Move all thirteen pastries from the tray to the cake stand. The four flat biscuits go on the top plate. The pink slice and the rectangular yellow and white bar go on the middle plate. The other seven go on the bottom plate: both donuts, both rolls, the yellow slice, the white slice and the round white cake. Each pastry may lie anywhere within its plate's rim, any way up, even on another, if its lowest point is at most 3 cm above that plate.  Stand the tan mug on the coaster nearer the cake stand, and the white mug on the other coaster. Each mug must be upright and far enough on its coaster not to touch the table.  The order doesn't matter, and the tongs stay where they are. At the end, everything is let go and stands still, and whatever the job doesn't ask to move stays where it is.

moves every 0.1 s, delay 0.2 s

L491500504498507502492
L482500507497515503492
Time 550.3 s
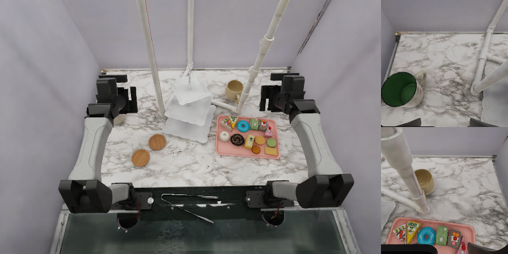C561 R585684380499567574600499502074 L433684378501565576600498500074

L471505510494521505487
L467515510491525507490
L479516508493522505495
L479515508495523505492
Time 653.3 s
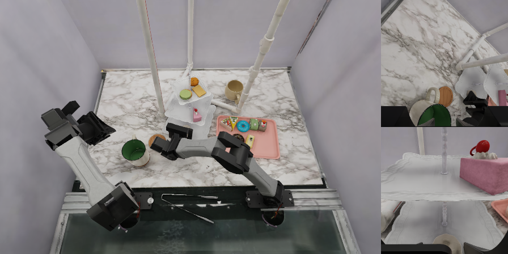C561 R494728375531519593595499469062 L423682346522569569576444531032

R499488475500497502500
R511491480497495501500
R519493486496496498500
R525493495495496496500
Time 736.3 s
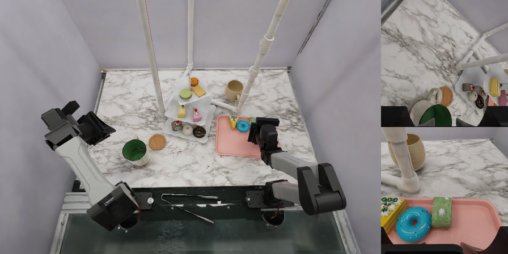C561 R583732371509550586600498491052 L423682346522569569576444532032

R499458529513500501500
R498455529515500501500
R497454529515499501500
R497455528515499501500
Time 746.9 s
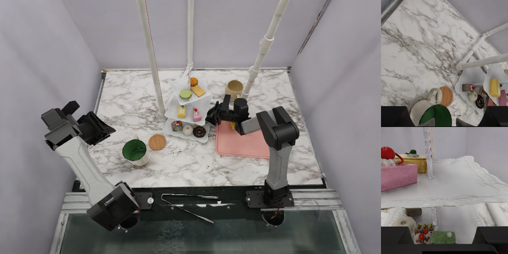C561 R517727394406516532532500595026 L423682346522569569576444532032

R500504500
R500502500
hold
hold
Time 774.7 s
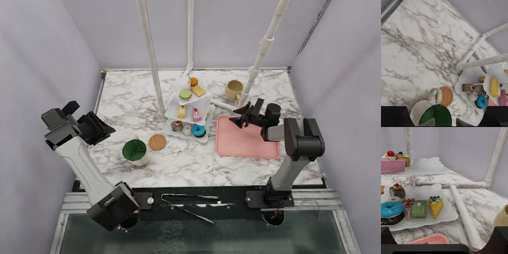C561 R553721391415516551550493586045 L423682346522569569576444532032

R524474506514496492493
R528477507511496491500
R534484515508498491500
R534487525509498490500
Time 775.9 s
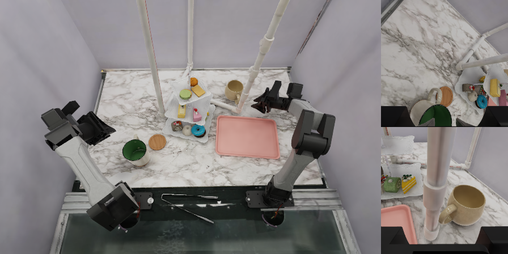C561 R580717407421536549548487587033 L423682346522569569576444532032

R504495542501499489500
R498494542500499489500
R496495539500499490500
R491497535499500491500
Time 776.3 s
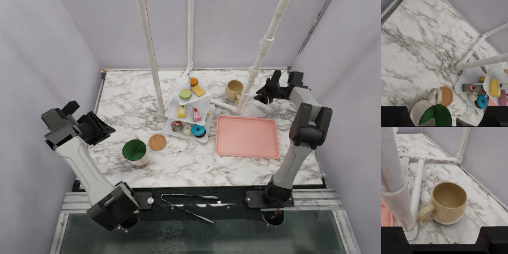C561 R584715419424543548548487587033 L423682346522569569576444532032

R488498529497500493500
R485499525497500494500
R486499520497500495500
R489499516498501496500
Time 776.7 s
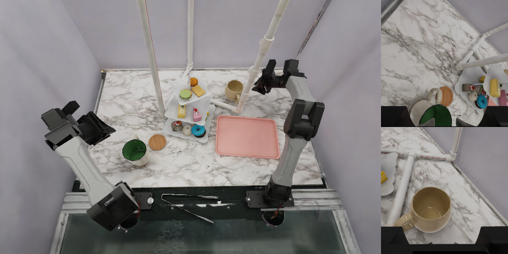C561 R582713431427549547546485588033 L423682346522569569576444532032

R491499513499500496500
R492500511499500497500
R491500510
R491500509500499498500
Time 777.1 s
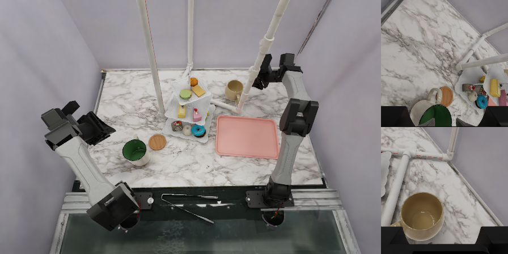C561 R581712437429553547545484588033 L423682346522569569576444532032

R490500507
R490500507500499498500
R491501506
R491502503
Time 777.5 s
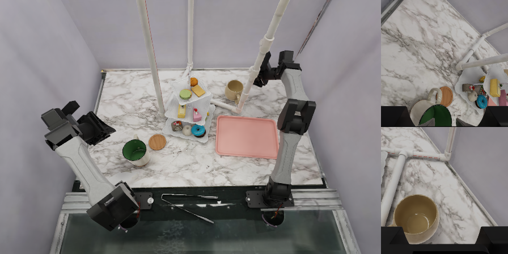C561 R580711440429553547545483588033 L423682346522569569576444532032

R491503501
R492503500
R491503500
R491503500
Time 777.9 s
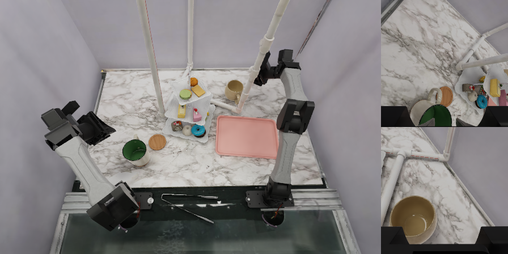C561 R580711441430553547545482587033 L423682346522569569576444532032

R492502499
R496501499
hold
hold
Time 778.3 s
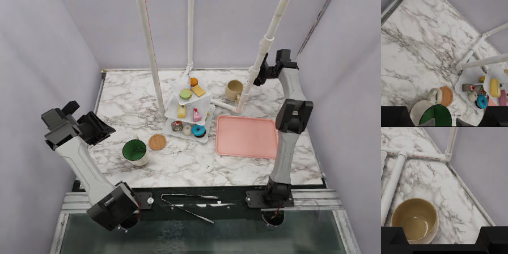C561 R578711441430554546544482588033 L423682346522569569576444532032

hold
R495480499502501500500
R489461497504501500500
R477467498503501500500
R467475499503501500500
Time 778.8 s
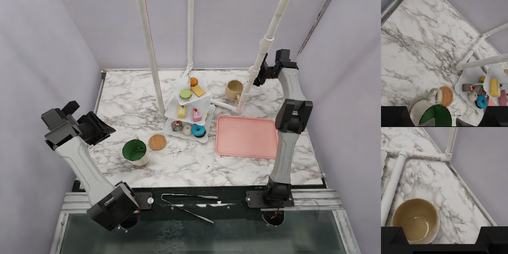C561 R577712441430555546545484588033 L423682346522569569576444532032

R467490502502501499500
R472506501499501499500
R481516502
R491516502498502500500
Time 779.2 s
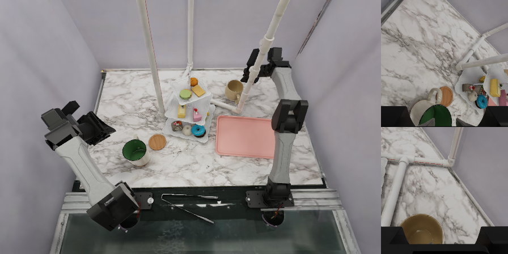C561 R567710442430555546544483588033 L423682346522569569576444532032

R494522500496501500500
R495525501497500500500
R494529502
R493527501
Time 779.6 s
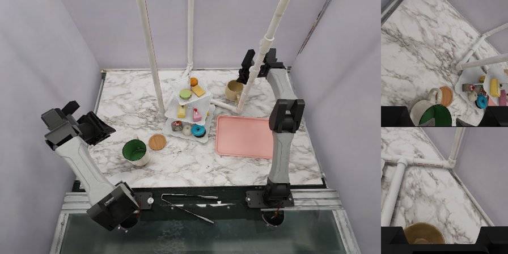C561 R564713443431555547545483587033 L423682346522569569576444532032

R494521498497499500500
R495519498
R496518500
R496517501499499501500
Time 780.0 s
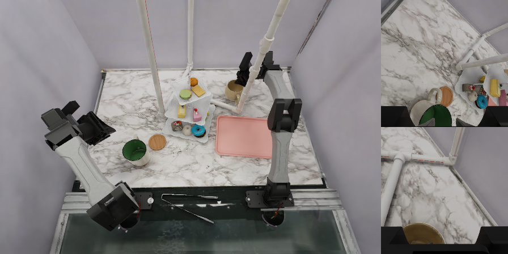C561 R563718445431556546545483588033 L423682346522569569576444532032

R496514502
R496506501501499501500
R496501501
R496501500
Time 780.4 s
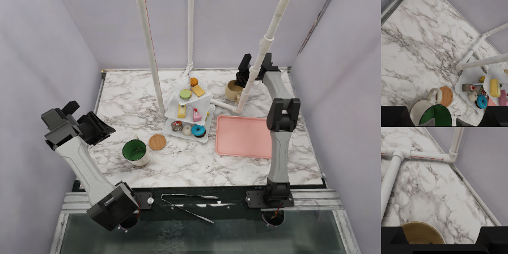C561 R563721446431556546545483588033 L423682346522569569576444532032

R496501499
R496501499
R496501499
R496501499
R496501499
R497501499
R497501499
R498501499
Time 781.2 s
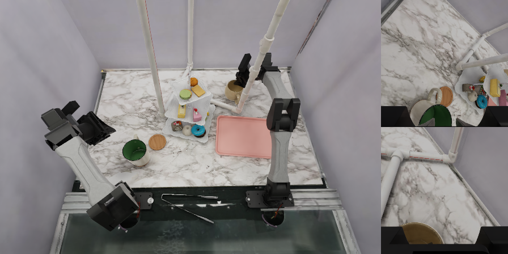C561 R562721446431555546545483588033 L423682346522569569576444532032

hold
hold
hold
hold
hold
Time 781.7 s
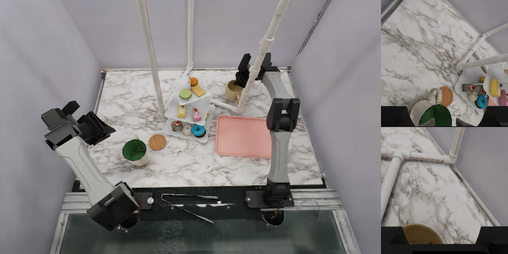C561 R562721446430555546545483588033 L423682346522569569576444532032

hold
R500502499
R500502499
R500502499500500499468
R500502499500500500468
